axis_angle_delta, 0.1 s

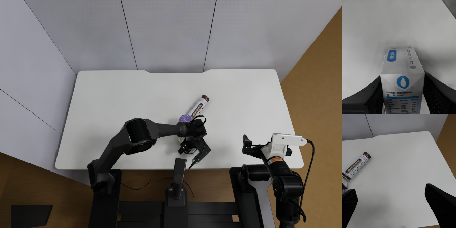R 109 -314 263, 83 -1 -56, -5 -100 -6, 100. L 162 -72 35, 3 7 -100, -66 75 3, 48. Camera -151 12 992, 45 1 -89, -1 -100 -1

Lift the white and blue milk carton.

left position: 0.2 0.1 -0.3; rotation: 0.47 -0.88 0.11 0.5; gripper: 3.3
